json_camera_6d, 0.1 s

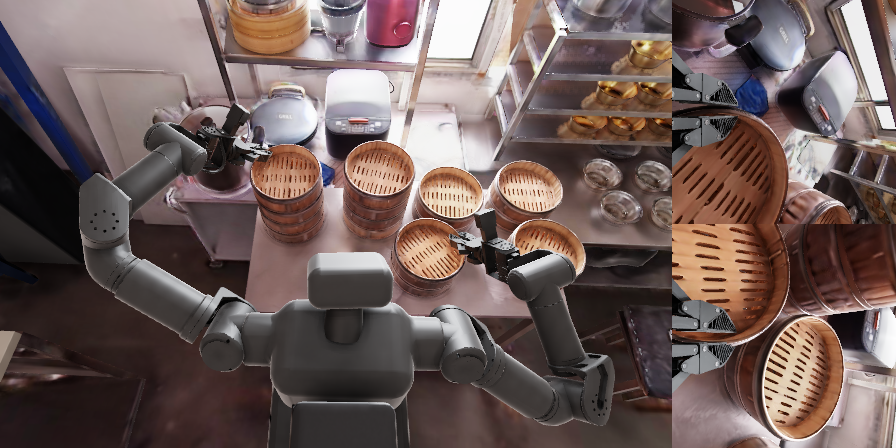R 366 39 1187, -26 -22 94, 93 -31 18, 12. L -213 -215 1190, 51 -9 86, 71 61 -36, 14. Camera 1162, 0 -50 -86
{"right": {"position": [0.366, 0.039, 1.187], "rotation": [-0.255, -0.923, -0.288, 0.933, -0.313, 0.179], "gripper": 0.012}, "left": {"position": [-0.213, -0.215, 1.190], "rotation": [0.489, -0.789, -0.372, 0.710, 0.607, -0.356], "gripper": 0.014}}

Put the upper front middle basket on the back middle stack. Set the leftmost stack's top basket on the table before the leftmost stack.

{"right": {"position": [0.366, 0.030, 1.171], "rotation": [-0.256, -0.921, -0.296, 0.932, -0.316, 0.179], "gripper": 0.000}, "left": {"position": [-0.212, -0.225, 1.165], "rotation": [0.485, -0.789, -0.377, 0.709, 0.607, -0.357], "gripper": 0.000}}
